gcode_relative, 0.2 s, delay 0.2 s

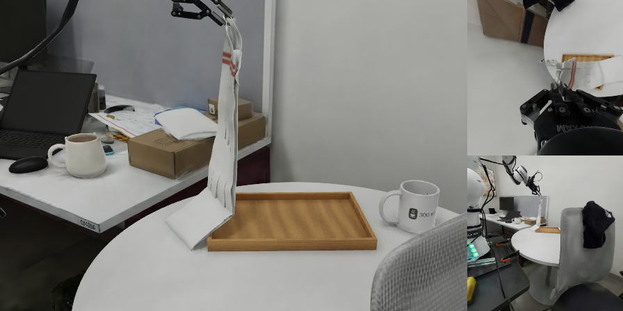R 658 324 460, 58 -48 -65, -56 34 -75, 9. Camera 49 -502 573, 57 74 -36, 80 -61 0

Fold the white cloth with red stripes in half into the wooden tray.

G91 G1 X0.1 Y0.3 Z-0.3 A0.0 B0.0 C0.0 S0.1
